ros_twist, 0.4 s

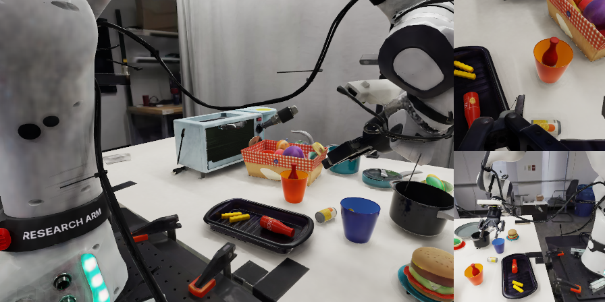R 526 -137 157, 19 76 -63, 97 -23 2, 81. Camera -70 -396 360, 66 70 -27, 71 -70 -4

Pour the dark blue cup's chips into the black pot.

twist: {linear: {x: -0.047, y: -0.134, z: -0.031}, angular: {x: -0.08, y: 0.02, z: -0.14}}
gripper: {position: 0.088}
